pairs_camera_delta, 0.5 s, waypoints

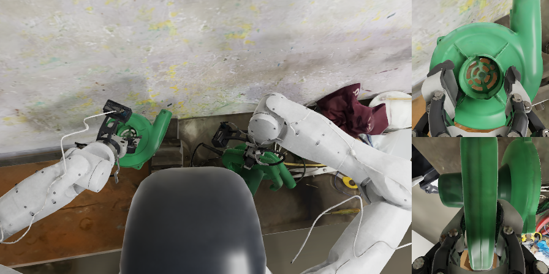R 133 77 1036, -11 53 84, 42 -74 52, 32. L -232 -8 1005, 18 -34 92, 93 37 -5, 63. Camera 1208, -1 -39 -92

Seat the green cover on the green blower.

R: position x=+14 y=-2 z=+8 rotation rx=-11.4 ry=-4.2 rz=+18.6 grip=-32 | L: position x=+0 y=+0 z=+0 rotation rx=+0.0 ry=-0.1 rz=-0.1 grip=-41
